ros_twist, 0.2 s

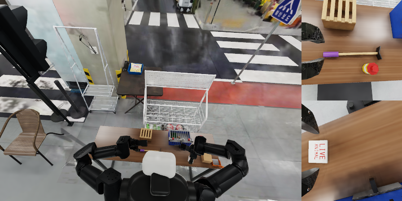R 304 -354 39, -2 -6 -100, 94 -34 0, 75. L 351 137 148, 20 -26 -94, -98 0 -21, 34. Camera -51 58 1303, 64 0 -77, 4 -100 3

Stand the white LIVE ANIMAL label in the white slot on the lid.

right_twist: {linear: {x: 0.000, y: -0.002, z: -0.029}, angular: {x: 0.00, y: 0.00, z: 0.00}}
right_gripper: {position: 0.076}
left_twist: {linear: {x: 0.000, y: 0.000, z: 0.000}, angular: {x: 0.00, y: 0.00, z: 0.00}}
left_gripper: {position: 0.035}
